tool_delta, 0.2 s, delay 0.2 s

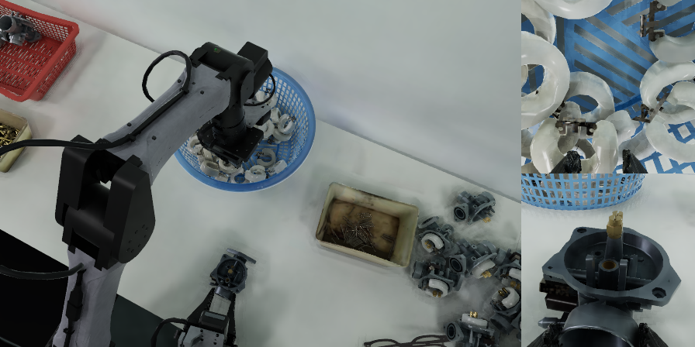R -75 733 72, 24 21 95, 97 -1 -25, 37. L -59 710 326, 1 99 -11, 87 -6 -50, 22. Camera 770, -1 92 39, 100 1 0

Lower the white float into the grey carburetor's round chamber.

R500500500500500500497 L501501509500501499501
